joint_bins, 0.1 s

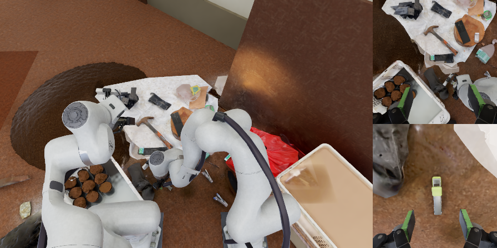R joints 19 48 27 -127 -67 159 52, 267 153 72, -1 0 -100, 79 -62 -1, 74. L joints 4 -62 6 -159 0 126 10, 353 286 590, 48 -2 -88, -2 -100 1, 88. Camera -130 7 1369, 52 1 -86, -1 -100 -2

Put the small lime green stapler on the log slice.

130 132 125 131 124 129 129 123 128 128 128 128 128 128 128 255
